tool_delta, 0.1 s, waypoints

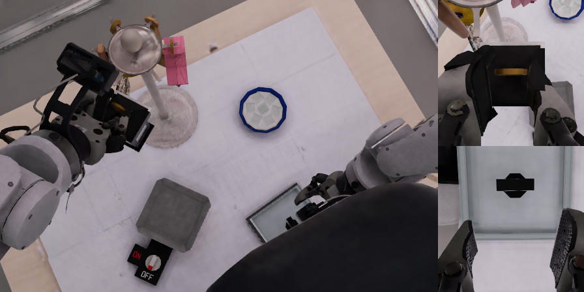R 182 1032 90, -46 82 -33, -58 0 82, 61. L -150 735 213, 33 72 61, 88 -1 -47, 23. Camera 1134, 0 98 21, 100 0 0

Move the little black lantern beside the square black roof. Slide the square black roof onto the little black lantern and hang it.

R500500500500500500499 L508496501502501498486
